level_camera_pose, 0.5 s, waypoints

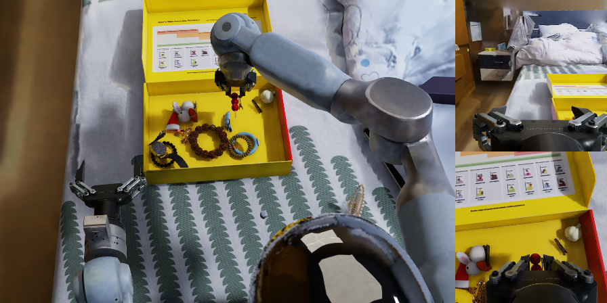R 19 1138 762, 1 98 21, 100 0 -4, 21. L -245 1044 542, -10 24 97, 99 1 10, 103. Camera 1223, 0 88 47, 100 0 0
R505785441501598521600500496021 L439761386490524597599501510103

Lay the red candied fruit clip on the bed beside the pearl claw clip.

R514776427501598521600500496015
